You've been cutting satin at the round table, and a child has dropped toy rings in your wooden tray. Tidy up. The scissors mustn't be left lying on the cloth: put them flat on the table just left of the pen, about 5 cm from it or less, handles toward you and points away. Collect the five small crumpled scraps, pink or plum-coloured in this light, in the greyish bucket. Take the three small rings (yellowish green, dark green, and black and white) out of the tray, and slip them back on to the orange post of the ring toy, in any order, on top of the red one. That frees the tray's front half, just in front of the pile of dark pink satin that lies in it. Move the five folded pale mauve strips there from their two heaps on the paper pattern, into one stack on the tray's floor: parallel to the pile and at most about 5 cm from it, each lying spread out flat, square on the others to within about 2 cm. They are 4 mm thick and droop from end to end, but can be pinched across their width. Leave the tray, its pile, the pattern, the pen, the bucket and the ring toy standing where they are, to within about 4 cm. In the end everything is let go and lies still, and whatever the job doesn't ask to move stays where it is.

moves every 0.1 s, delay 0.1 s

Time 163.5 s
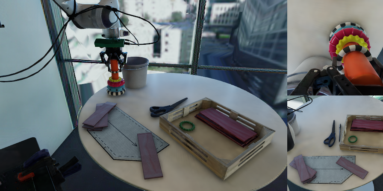C528 R461584476500600500400500508059e427482366

R500496498
R500497498
R500498498
hold
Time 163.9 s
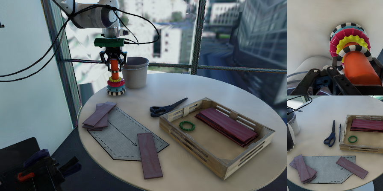C528 R461583475500600500400500509059e427481365

hold
hold
hold
hold
R500501501500500501521
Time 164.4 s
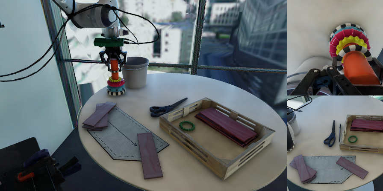C528 R461583475500600499400500509059e427481365

R500501501500500501521
R500501501500500501521
R500501501500500501513
hold
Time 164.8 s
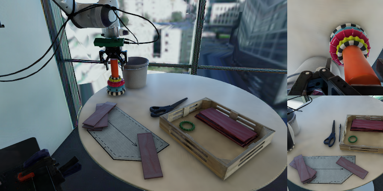C528 R461583475500600499400501509080e427481365

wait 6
R498500501
R499491501
R499481501
R499462501
R498445500
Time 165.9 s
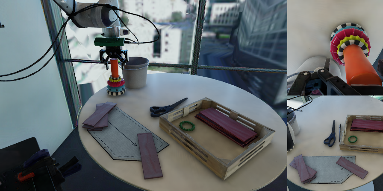C528 R462581475500600500400500509080e427480364

R499434497
R501431493
R510443483500497500500
R519457475500496501500
